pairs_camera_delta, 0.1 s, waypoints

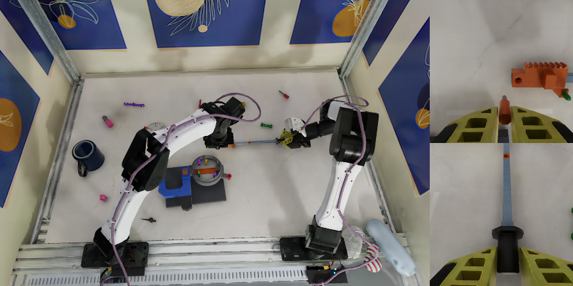R 254 -9 1102, -81 28 52, -4 -90 43, 16. L 14 6 1068, 3 31 95, 100 -5 -2, 8. Camera 977, -1 -51 -86

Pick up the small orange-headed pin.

R: position x=+2 y=+19 z=+0 rotation rx=-5.8 ry=+0.6 rz=-0.9 grip=-16 | L: position x=+0 y=+0 z=+0 rotation rx=+0.4 ry=+0.2 rz=-0.5 grip=-8
